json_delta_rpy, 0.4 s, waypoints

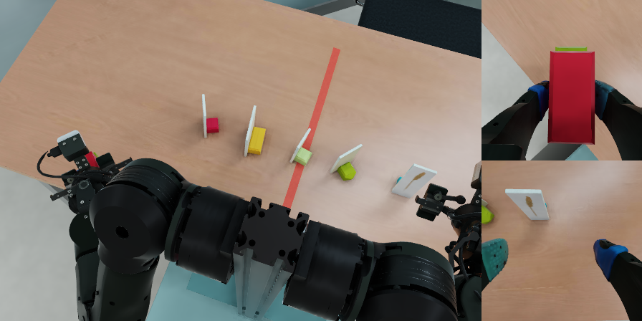R 255 -292 221, 64 -2 -77, -3 -100 0, 74. L 123 406 122, 43 48 -76, 75 -67 0, 32. Camera -108 -5 970, 38 13 -92, 33 -95 0

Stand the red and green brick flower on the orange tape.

{"right": {"position": {"x": 0.0, "y": -0.1, "z": 0.0}, "grip": 0.78}, "left": {"position": {"x": 32.0, "y": -126.8, "z": -3.1}, "rotation": {"roll": -0.2, "pitch": 0.2, "yaw": -26.7}, "grip": 0.00}}
